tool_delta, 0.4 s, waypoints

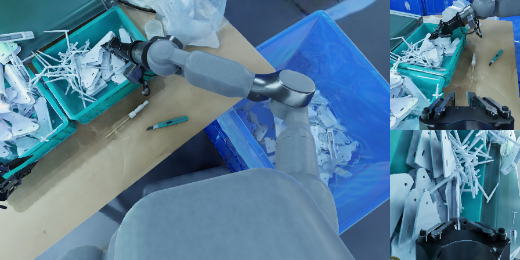R -311 799 485, -77 48 42, -42 -88 23, 3. L -417 676 85, 43 64 63, 82 0 -57, 21. Camera 857, 0 97 24, 100 0 0

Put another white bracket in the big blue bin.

R472531492498499502497 L500500500500500500501
